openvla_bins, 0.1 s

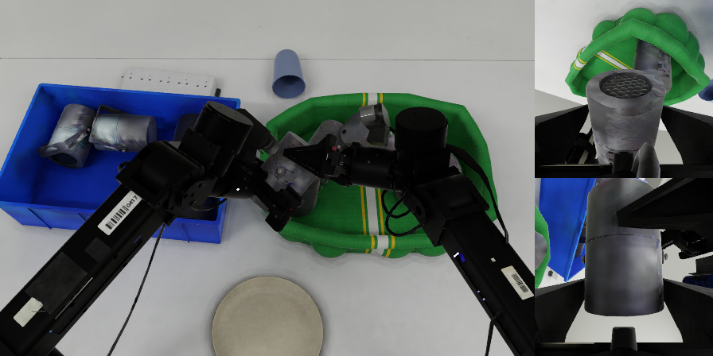R 49 -30 739, -91 -15 39, -38 -9 -92, 75. L 20 10 750, 61 8 79, -60 -60 53, 87. Camera 862, -1 -50 -86

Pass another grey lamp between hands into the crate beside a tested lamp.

128 128 128 128 128 128 99 128 128 129 128 128 128 137
